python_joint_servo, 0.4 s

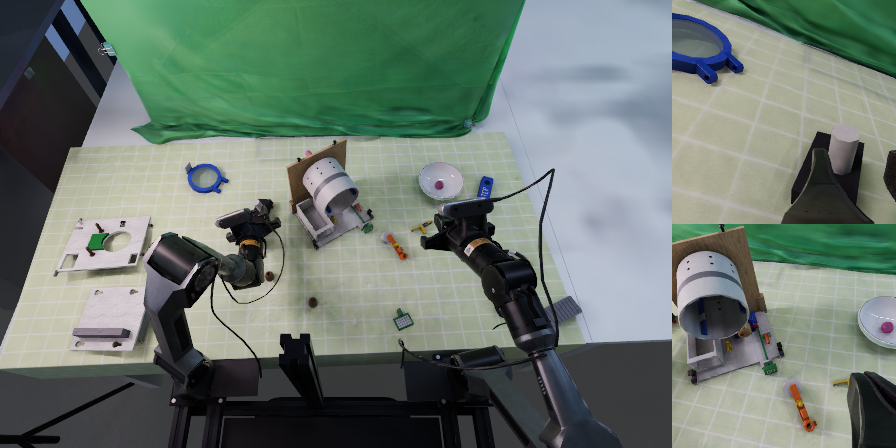R joints 10 47 -41 3 27 -4, 259 -222 255, 80 25 -55, 26 -96 -6, 0. L joints -34 107 -28 -39 -60 -9, 390 201 59, 94 6 -34, 17 -94 30, 37. Camera -136 -10 934, 49 0 -87, 1 -100 0
right.servo_j([0.179, 0.815, -0.713, 0.055, 0.468, -0.063])
right.gripper.move(0.000)
left.servo_j([-0.586, 1.875, -0.494, -0.681, -1.049, -0.148])
left.gripper.move(0.037)

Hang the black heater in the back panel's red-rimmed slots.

left.servo_j([-0.534, 1.928, -0.560, -0.621, -1.038, -0.174])
